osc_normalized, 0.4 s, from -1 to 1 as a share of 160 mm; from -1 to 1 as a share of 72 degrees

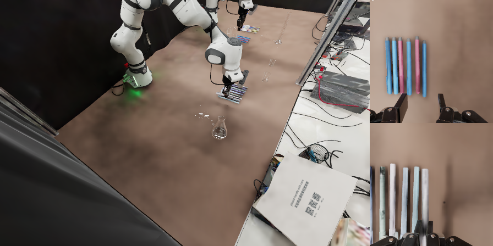R 619 -397 63, 0 1 -100, 11 -99 -1, 9. L 382 332 118, 0 0 -100, 2 -100 0, 44. Camera 886 -1148 840, -38 45 -81, 82 56 -8

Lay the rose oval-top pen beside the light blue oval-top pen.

[-0.004, 0.000, -0.005, -0.003, 0.002, 0.001, 1.00, 0.001, -0.002, 0.000, 0.000, 0.000, 0.000, 0.00]
